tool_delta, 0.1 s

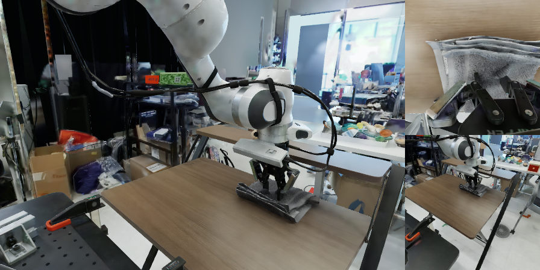R 199 346 631, 8 99 8, -70 0 72, 42. Camera 373, 0 27 96, 100 0 0

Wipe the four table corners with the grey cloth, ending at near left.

R514547503500500500501
